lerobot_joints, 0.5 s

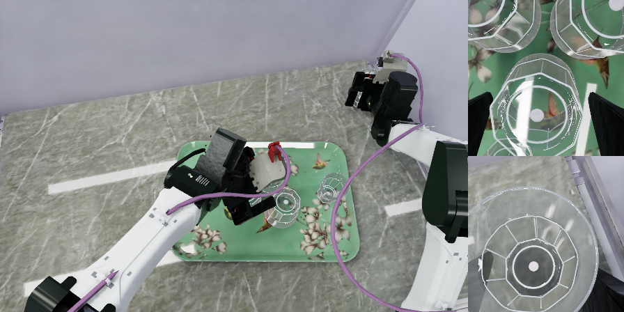R joints -17 135 87 27 1 1, 604 -480 40, 89 -27 -37, -29 -96 0, 76. L joints -42 124 99 -31 25 33, 356 -79 74, 9 -64 -76, -99 -14 0, 85. Camera 153 2 743, 41 -9 -91, -20 -98 1
{"right_j1.pos": -16.5, "right_j2.pos": 135.5, "right_j3.pos": 86.7, "right_j4.pos": 26.9, "right_j5.pos": 0.5, "right_j6.pos": 0.7, "right_grip.pos": 88, "left_j1.pos": -42.0, "left_j2.pos": 124.3, "left_j3.pos": 98.6, "left_j4.pos": -30.7, "left_j5.pos": 25.1, "left_j6.pos": 32.9, "left_grip.pos": 99}

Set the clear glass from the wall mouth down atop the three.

{"right_j1.pos": -14.4, "right_j2.pos": 115.4, "right_j3.pos": 85.4, "right_j4.pos": -6.2, "right_j5.pos": -3.1, "right_j6.pos": 30.6, "right_grip.pos": 40, "left_j1.pos": -41.5, "left_j2.pos": 120.0, "left_j3.pos": 103.1, "left_j4.pos": -33.9, "left_j5.pos": 26.9, "left_j6.pos": 26.7, "left_grip.pos": 99}
